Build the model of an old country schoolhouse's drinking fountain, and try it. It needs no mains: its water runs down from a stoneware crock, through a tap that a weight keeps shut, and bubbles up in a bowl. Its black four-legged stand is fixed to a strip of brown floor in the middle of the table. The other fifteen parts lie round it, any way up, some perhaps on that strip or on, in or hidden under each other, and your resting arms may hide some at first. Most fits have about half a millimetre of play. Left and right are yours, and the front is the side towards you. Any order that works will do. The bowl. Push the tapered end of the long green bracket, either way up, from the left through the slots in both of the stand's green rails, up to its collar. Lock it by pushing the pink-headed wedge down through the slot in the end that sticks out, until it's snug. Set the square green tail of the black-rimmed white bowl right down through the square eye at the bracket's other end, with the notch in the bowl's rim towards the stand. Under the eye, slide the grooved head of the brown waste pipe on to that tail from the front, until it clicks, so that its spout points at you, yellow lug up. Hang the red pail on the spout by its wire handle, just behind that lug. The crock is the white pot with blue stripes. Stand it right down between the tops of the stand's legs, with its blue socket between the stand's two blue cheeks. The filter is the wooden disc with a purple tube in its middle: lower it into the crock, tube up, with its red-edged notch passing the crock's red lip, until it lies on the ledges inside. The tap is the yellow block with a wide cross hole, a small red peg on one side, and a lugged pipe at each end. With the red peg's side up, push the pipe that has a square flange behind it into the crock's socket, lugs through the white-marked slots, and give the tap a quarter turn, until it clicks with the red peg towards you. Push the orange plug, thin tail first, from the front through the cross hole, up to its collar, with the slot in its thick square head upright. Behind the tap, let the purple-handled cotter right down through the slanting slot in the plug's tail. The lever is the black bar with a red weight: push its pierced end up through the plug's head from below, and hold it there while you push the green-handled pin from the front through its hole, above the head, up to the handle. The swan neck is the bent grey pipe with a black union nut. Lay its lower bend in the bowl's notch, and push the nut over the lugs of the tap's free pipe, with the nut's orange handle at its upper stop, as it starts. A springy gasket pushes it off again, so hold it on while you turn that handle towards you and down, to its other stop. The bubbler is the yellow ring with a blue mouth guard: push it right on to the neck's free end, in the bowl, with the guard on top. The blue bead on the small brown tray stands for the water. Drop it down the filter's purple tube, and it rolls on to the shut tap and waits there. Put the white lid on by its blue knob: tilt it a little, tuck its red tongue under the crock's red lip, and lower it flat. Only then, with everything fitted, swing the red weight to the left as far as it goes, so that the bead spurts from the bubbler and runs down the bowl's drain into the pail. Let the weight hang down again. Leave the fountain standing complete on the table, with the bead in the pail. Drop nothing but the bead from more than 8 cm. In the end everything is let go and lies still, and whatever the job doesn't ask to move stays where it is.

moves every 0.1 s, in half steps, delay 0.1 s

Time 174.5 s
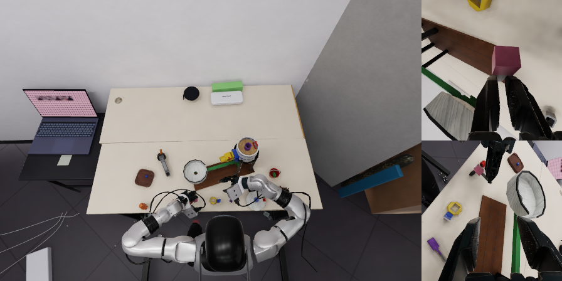C564 R512735305420560505459440569044e584712274 L480758304543576549426560470009e428710251

R534506495516486496500 L551484501482478464491
R531504495513486496500 L554484498481482466491
R530504496513488496500 L555484496481488469491
R530506496513488496500 L552486493479492470491
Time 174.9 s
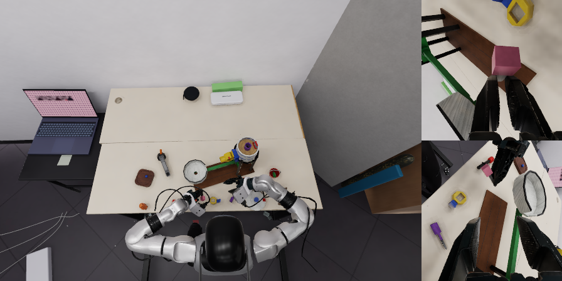C564 R516735304421562504453436561044e586712271 L488755304552572546441569458009e429716254

R530506496511490497500 L554488492479496473491
R527504496510490499500 L552490491480498474491
R517504497504494499500 L548490492482500479491
R508502500 L544490493482500481491
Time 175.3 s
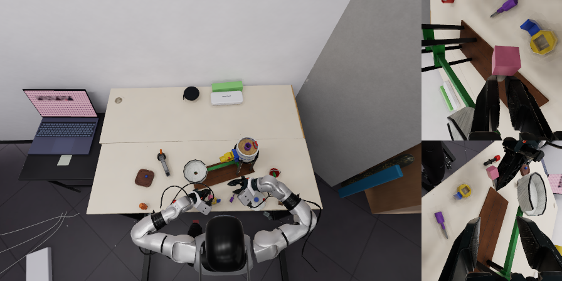C564 R520736303422563503448433552044e587711269 L498753304562567540454573449009e431722258

R504504501 L542488498482500481491
R504502501 L542490498483500483491
L538492502485500484491
R503502503 L537490503486500486491
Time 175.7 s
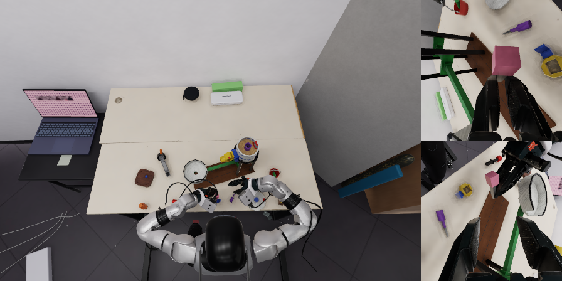C564 R520736303422563502447433552044e587711269 L505751304569563535462573443009e435727263

R503502503 L532492507486498486491
L531492509487496487491
L524494516489494489491
L518494519490492490491
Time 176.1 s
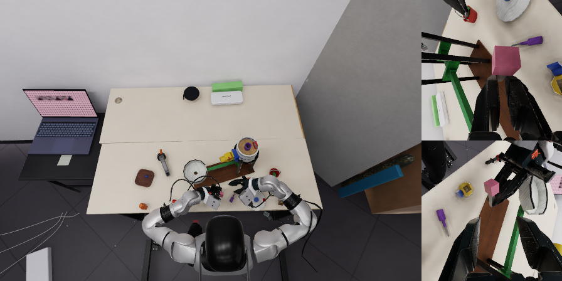C564 R521736304422563503448433553044e587711269 L510749306574560532470571437009e438730267

L511498514493494493491
L510496513496496496491
L510496513497496494491
L510494513497496494491
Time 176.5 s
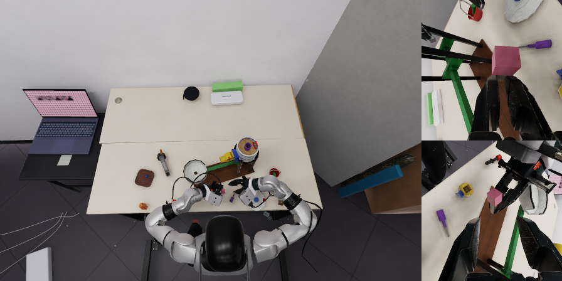C564 R521736304422563503448433553044e587711269 L512749309574558533475570433009e440731269

L508496514497494494491
L508494514499494496491
L507494513499494496491
L506496509
